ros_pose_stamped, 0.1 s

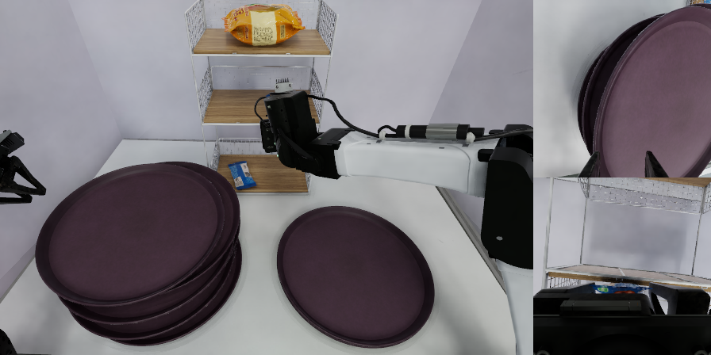R 484 -31 255, 96 6 -28, -9 99 -11, 62. L 268 444 227, 33 -36 -87, 18 -88 44, 33. Camera -84 5 589, 75 0 -66, 1 -100 1
right_pose: {position: {x: 0.4841, y: -0.0306, z: 0.2546}, orientation: {x: -0.067, y: 0.796, z: -0.015, w: 0.601}}
right_gripper: {position: 0.0621}
left_pose: {position: {x: 0.2676, y: 0.4443, z: 0.2274}, orientation: {x: 0.959, y: 0.127, z: 0.145, w: 0.210}}
left_gripper: {position: 0.0329}

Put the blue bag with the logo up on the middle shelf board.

right_pose: {position: {x: 0.5063, y: -0.0360, z: 0.2753}, orientation: {x: -0.013, y: 0.765, z: 0.015, w: 0.644}}
right_gripper: {position: 0.0461}
left_pose: {position: {x: 0.2677, y: 0.4444, z: 0.2275}, orientation: {x: 0.958, y: 0.127, z: 0.145, w: 0.210}}
left_gripper: {position: 0.0338}
